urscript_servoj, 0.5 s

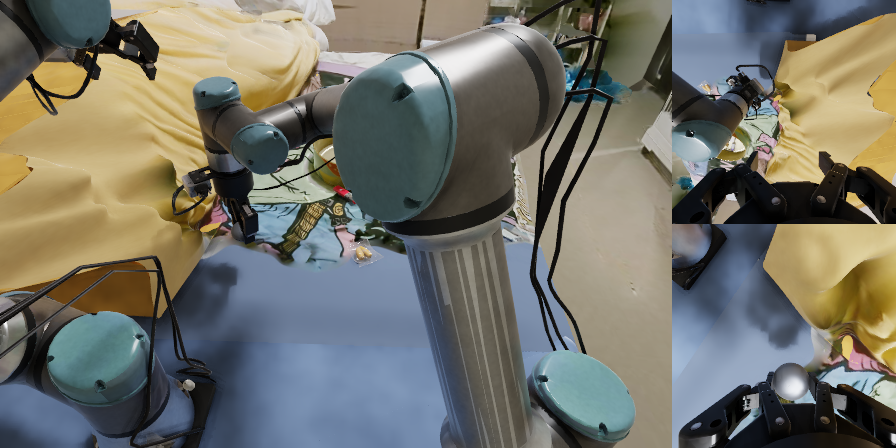R joints 133 -64 92 -118 -90 96, 371 223 92, 0 -1 -100, 80 61 0, 53. L joints 73 -126 111 -102 -82 -16, 372 368 423, 48 -1 -88, -2 100 -2, 88. Camera -288 -29 735, 73 6 -68, 9 -100 0
servoj([2.3234, -1.1116, 1.6091, -2.0647, -1.5752, 1.6736]) # right
rq_move(102) # right
servoj([1.2741, -2.2062, 1.9381, -1.7883, -1.4394, -0.2855]) # left
rq_move(0) # left

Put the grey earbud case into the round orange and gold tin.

servoj([2.2614, -1.0583, 1.5153, -2.0249, -1.5748, 1.6130]) # right
rq_move(219) # right
